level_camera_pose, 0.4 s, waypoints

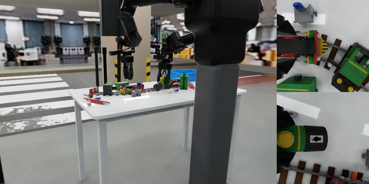R 171 285 1438, -14 98 -16, -71 1 70, 50. L -73 233 1403, 3 100 2, -54 0 84, 45. Camera 344, 0 23 97, 100 0 0
R543571609486598484429501570050 L482558601503600502446500584045

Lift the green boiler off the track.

R556535612486598484424500565007 L482558601502600501446500584046
